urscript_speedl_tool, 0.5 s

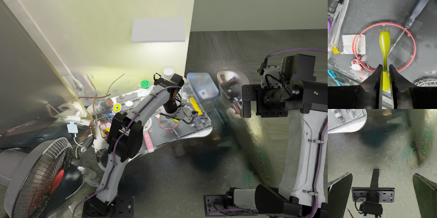R 306 555 289, -2 88 47, 100 1 2, 87. L 18 807 400, 25 96 -11, -49 3 -87, 9. Camera 860, -1 88 48, 100 1 0

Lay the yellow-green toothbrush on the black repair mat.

speedl(in_tool([0.000, 0.000, 0.000, 0.00, 0.00, 0.00]), a=5) # right
rq_move(1) # right
speedl(in_tool([-0.109, -0.006, -0.042, 0.14, -0.02, -0.45]), a=5) # left
rq_move(255) # left
